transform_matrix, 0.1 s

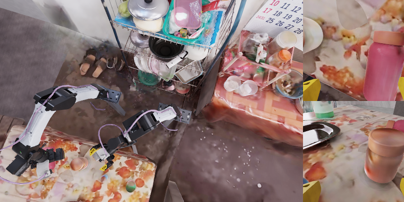R -390 122 -136, -81 57 -17, 57 82 1, 88. L -443 338 -84, -29 -6 -95, -56 82 12, 93. Camera -212 -145 868, 23 7 -97, 27 -96 0
right matrix: -0.147 0.574 -0.806 -0.390 0.089 0.819 0.567 0.122 0.985 0.012 -0.171 -0.136; gripper: 0.088
left matrix: -0.775 -0.561 -0.293 -0.443 -0.569 0.820 -0.064 0.338 0.276 0.117 -0.954 -0.084; gripper: 0.093

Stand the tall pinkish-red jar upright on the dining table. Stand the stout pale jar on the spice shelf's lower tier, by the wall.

right matrix: -0.123 0.714 -0.689 -0.377 0.138 0.700 0.701 0.155 0.983 -0.009 -0.185 -0.118; gripper: 0.094
left matrix: -0.892 -0.448 -0.056 -0.441 -0.450 0.873 0.186 0.377 -0.035 0.191 -0.981 -0.075; gripper: 0.094
